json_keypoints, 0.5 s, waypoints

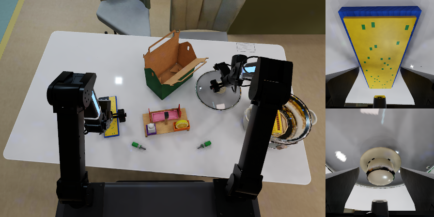R 493 -319 44, 32 9 -94, -29 96 0, 69. L 359 240 13, 49 6 -87, -11 99 0, 82. Camera -3 -4 912, 40 -2 -92, -4 -100 0
{"right": {"points": [454.5, -330.1, 157.7, 505.3, -361.4, 44.6, 479.7, -276.7, 44.3]}, "left": {"points": [300.4, 232.6, 117.2, 353.2, 290.3, 12.9, 364.9, 188.8, 12.6]}}

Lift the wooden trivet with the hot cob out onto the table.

{"right": {"points": [441.4, -339.2, 202.9, 492.8, -369.5, 89.5, 465.6, -284.3, 89.7]}, "left": {"points": [282.1, 227.8, 157.2, 337.0, 284.3, 53.0, 346.0, 181.4, 53.1]}}
